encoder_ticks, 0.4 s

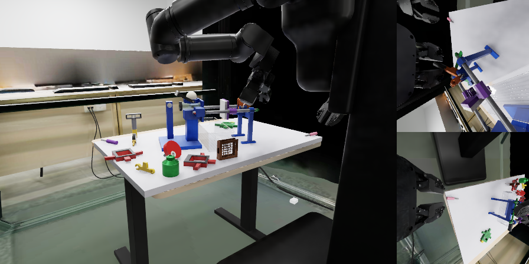R joints 130 -65 -75 -120 -19 -18 21, 170 -377 62, 25 50 -83, 96 -25 13, 27. L joints -70 31 -98 -138 -98 -40 -67, 314 -102 172, 61 -55 -57, 79 50 36, 26. Camera -407 690 313, 79 -55 -26, -57 -82 0
3529,1303,1200,688,1837,1844,2291,27,1255,2406,931,478,935,1594,1287,26

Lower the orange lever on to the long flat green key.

3529,1303,1200,688,1837,1844,2291,29,1251,2401,925,481,931,1586,1290,27
